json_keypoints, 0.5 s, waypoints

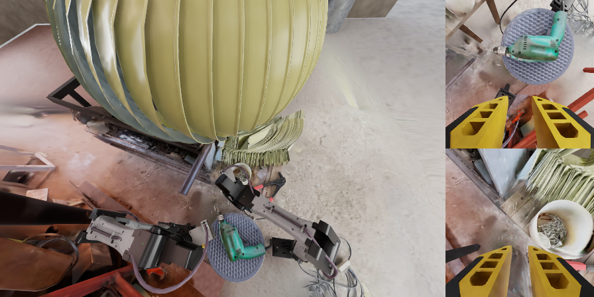R 261 38 145, 51 26 -82, 51 -86 4, 20. L 5 127 233, 12 -33 -94, -85 -52 7, 30. Camera 53 5 887, 48 11 -87, 12 -99 -6
{"right": {"points": [199.9, 6.4, 243.4, 251.1, 55.0, 144.4, 271.3, 20.6, 146.1]}, "left": {"points": [-9.7, 166.5, 345.4, -16.4, 114.2, 234.7, 25.9, 140.0, 231.2]}}

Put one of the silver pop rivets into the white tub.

{"right": {"points": [251.4, 103.1, 151.6, 331.6, 146.4, 71.1, 340.8, 108.1, 69.4]}, "left": {"points": [-11.7, 156.9, 328.6, -13.9, 109.7, 215.4, 28.3, 137.0, 214.4]}}
